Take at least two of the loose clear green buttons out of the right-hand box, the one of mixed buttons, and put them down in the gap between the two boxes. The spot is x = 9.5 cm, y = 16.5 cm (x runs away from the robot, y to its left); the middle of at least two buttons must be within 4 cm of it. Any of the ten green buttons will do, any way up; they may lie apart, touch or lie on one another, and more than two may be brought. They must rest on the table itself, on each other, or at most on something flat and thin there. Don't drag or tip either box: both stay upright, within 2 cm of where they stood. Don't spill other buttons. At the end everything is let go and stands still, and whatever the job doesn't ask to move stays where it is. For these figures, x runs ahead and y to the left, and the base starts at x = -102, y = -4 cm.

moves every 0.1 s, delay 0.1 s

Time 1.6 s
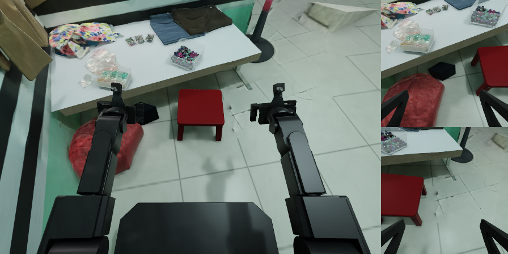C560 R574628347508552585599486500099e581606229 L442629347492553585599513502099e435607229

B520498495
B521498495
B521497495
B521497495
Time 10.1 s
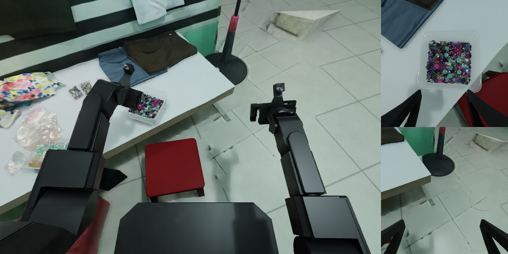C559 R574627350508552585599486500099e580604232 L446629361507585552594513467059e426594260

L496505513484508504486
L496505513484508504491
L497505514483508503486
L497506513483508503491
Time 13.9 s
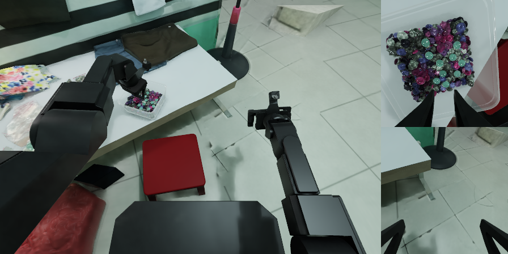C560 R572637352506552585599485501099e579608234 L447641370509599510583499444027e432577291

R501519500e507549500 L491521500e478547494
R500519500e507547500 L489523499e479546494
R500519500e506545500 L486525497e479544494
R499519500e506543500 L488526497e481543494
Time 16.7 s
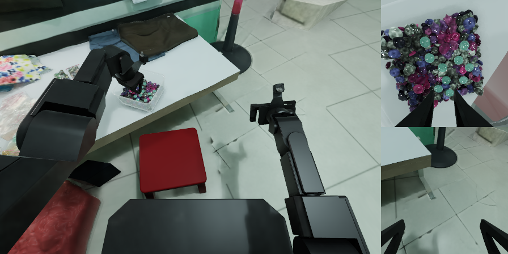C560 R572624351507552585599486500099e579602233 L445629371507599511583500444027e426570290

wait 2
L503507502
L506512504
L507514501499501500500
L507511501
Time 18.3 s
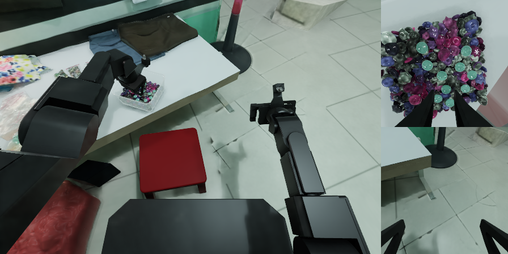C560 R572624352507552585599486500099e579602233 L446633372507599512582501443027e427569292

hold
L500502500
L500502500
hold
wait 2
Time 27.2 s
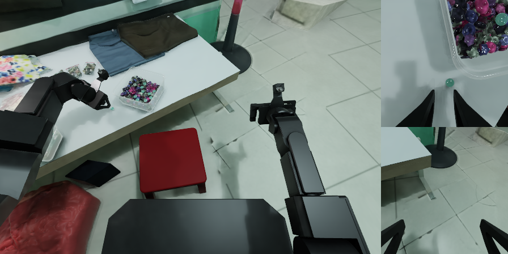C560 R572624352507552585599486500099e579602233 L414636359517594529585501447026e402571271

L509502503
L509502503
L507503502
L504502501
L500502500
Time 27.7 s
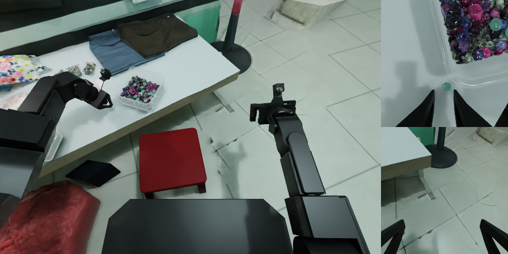C560 R572624352507552585599486500099e579602233 L416636360518594529584501446026e403572272

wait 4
L503506501
L505510501
L506511500
L503510499
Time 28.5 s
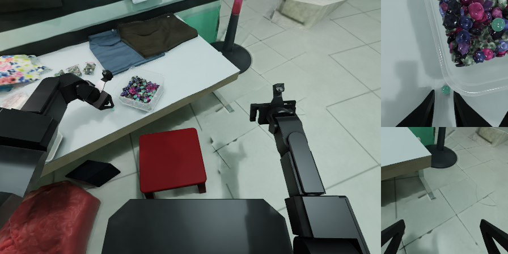C560 R572624352507552585599486500099e579602233 L417639360518594529584501445026e404572273

L500506499
L499502500
hold
hold
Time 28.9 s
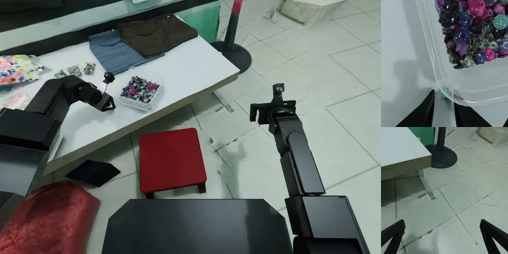C560 R572624352507552585599486500099e579602233 L417640360518594528584501446026e404572273

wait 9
L500504500
L500506500
L500507499
L500507499
L500505500
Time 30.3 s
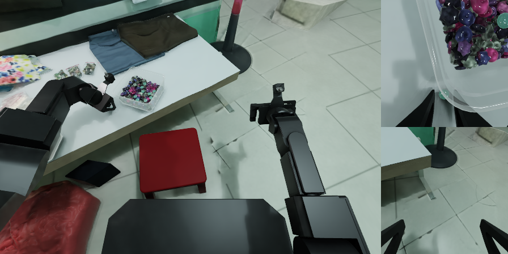C560 R572624352507552585599486500099e579602233 L417641360518594529584501446026e405572273

L500504500
L500503500
L500502500
L500502500500500500484
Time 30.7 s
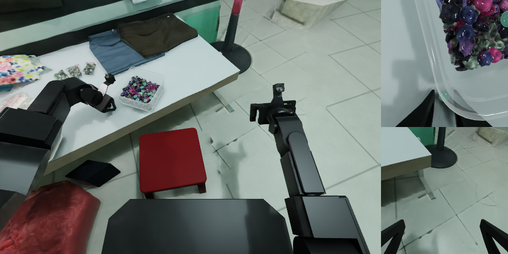C560 R572624352507552585599486500099e579602233 L417642360518594528584500446026e405571274

L500502500500500500484
L500502500500500500491
L500501500
hold
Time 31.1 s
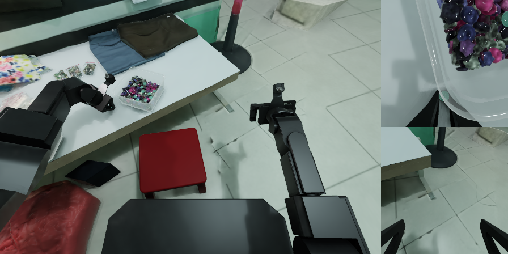C560 R572624352507552585599486500099e579602233 L417642360518594529584501446013e405571274

hold
L500499500
L500496500
L501492500
L501488500
L500490501
L498497499
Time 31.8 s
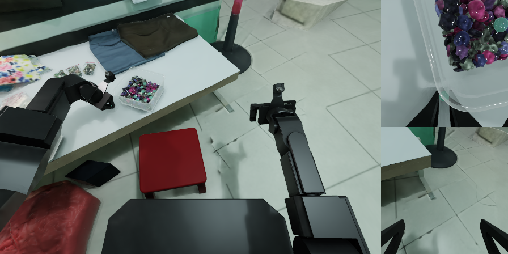C560 R572624352507552585599486500099e579602233 L418638361518594528584501445013e405572274

L496502496
L496502496
L496502496
L497501497
L497501498
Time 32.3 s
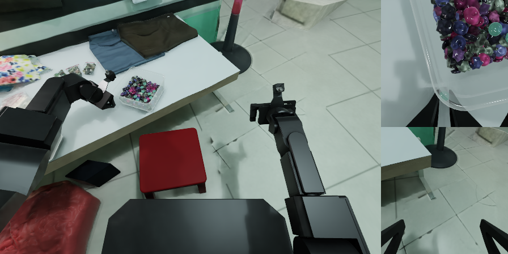C560 R572624352507552585599486500099e579602233 L419639360518594528584500445013e405572273

L496500499
L497500499
L496500499
L497501499
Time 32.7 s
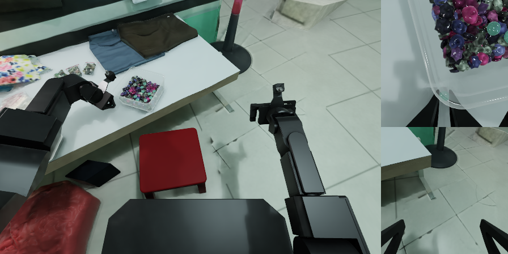C560 R572624352507552585599486500099e579602233 L419639360518594528584500445013e405572273

L498501500
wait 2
L497501499
L494501499500499500500
L485501497500496500500
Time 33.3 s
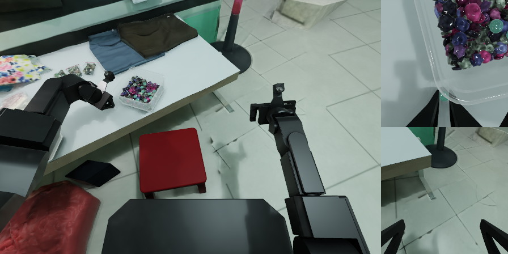C560 R572624352507552585599486500099e579602233 L417638360518594529584501446013e404572272

L478502495500493500500
L470503493499491501500
L466502492499491500500
L465501493500490500500
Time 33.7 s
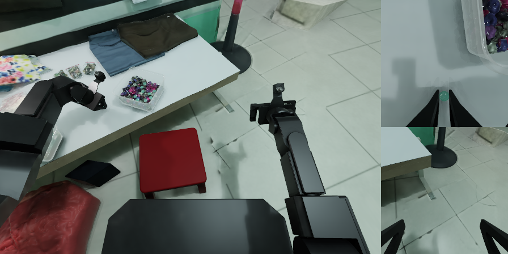C560 R572624352507552585599486500099e579602233 L408637359515594531589501454013e401571270

L463504491499488500500
L469509490498490500500
L475512491498492500500
L484513494499495500500
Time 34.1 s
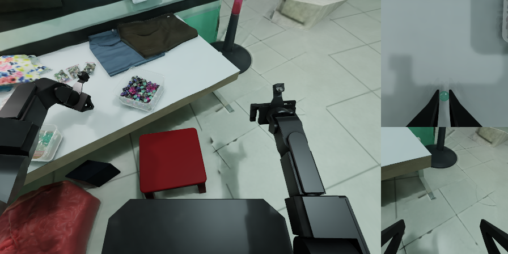C560 R572624352507552585599486500099e579602233 L396638356511594533594501467013e398570267

L489513495
L493511496
L495509497
L497505499
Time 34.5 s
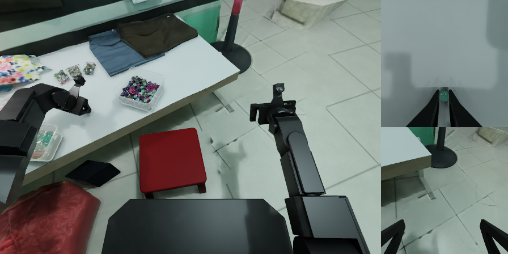C560 R572624352507552585599486500099e579602233 L393641355511594533595500470013e397570267

L498503500
L499501502499500501514
L499501502499500501514
L499501502500501501510
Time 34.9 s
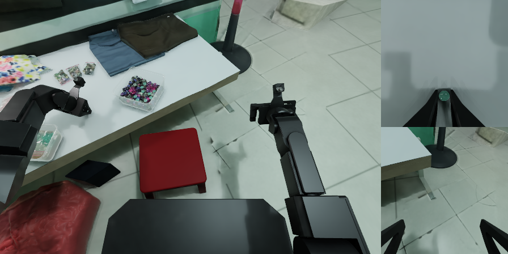C560 R572624352507552585599486500099e579602233 L393642355511594533595500470025e397570267

L500501502
hold
hold
hold
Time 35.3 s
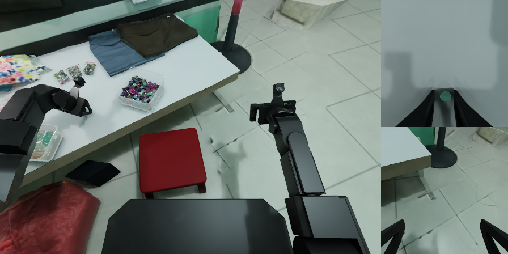C560 R572624352507552585599486500099e579602233 L393642355510594533595501469026e397569268

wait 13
L500498500
L500495500
L502484502
L502473502
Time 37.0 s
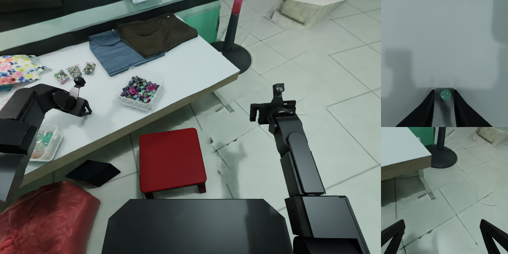C560 R572624352507552585599486500099e579602233 L393640355510595530595500469026e397570267

L506460505
L508456504
L523457511502501500500
L534462516500501501500
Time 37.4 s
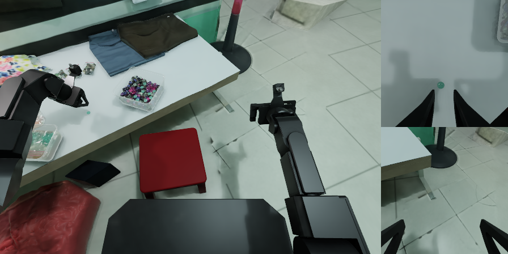C560 R572624352507552585599486500099e579602233 L396625356508595529595501470026e398571266

L548474520498501501500
L564481528498502499500
L569490528498503499500
L565496525497503500500
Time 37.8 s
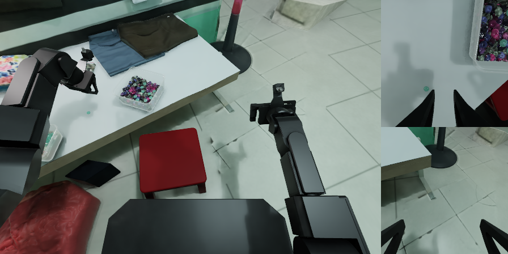C560 R572624352507552585599486500099e579602233 L414618364506597523596501471026e405571274

L560500522496502501500
L560502522495501500500e533492534
L557508519493501500500e533488533
L551513516492501501500
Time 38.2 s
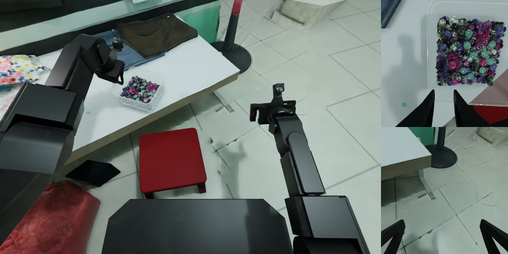C560 R572624352507552585599486500099e579602233 L436617373504598518595502469026e418570286

L539522511495500500500
L530529506
L512531499
L505528497497499500500
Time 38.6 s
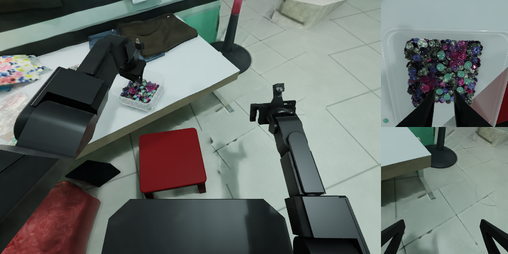C560 R572624352507552585599486500099e579602233 L447625377503599514595501469026e427566294

L503517499
L505510499
L507505500
L506503500
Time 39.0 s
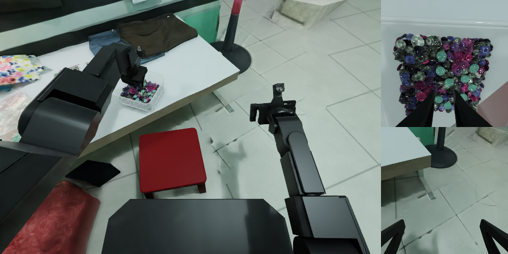C560 R572624352507552585599486500099e579602233 L446629377503599513595501470026e429566295

L507502500
L507501500
L507501500
L507501501
L506501500
L503501500
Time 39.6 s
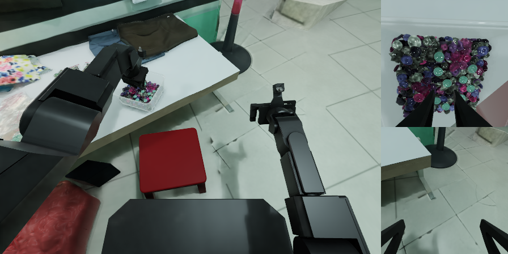C560 R572624352507552585599486500099e579602233 L448630377503599513595501470026e429566295

hold
L500502500
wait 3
L501506500
L502510500
L501512498
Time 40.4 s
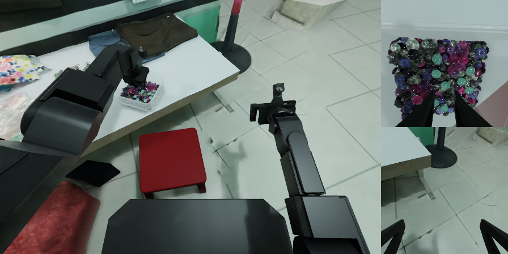C560 R572624352507552585599486500099e579602233 L448631377504599514595501470026e430566295

L500510498
L498505500
L498502500
hold
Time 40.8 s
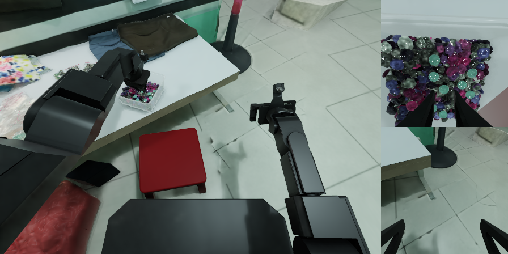C560 R572624352507552585599486500099e579602233 L448633377504599513595501470026e431565296

hold
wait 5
L500502500
L500502500
hold
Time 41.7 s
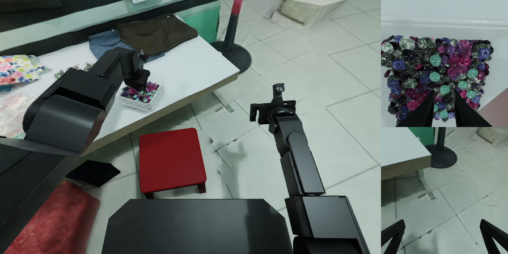C560 R572624352507552585599486500099e579602233 L448633377503599513595501470026e431565296

hold
hold
L501503500
L501505501
L501507500
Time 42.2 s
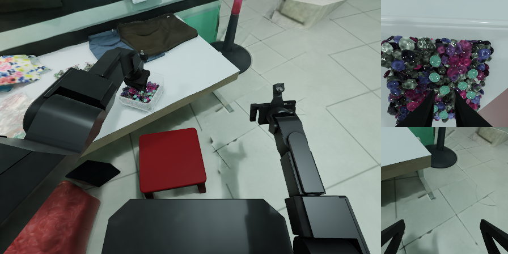C560 R572624352507552585599486500099e579602233 L448634377504599514595501470026e431565296

L500507499
L499506499
L499505499
L500502500
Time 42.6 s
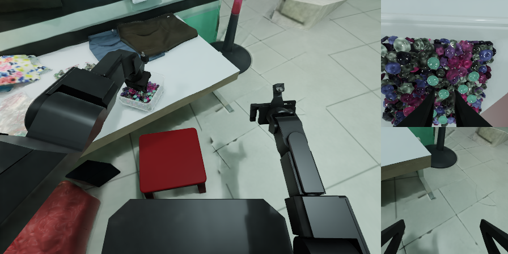C560 R572624352507552585599486500099e579602233 L448635377503599513595501470026e432564297

hold
L500501500500500500484
L500501500500500500484
L500501500500500500490
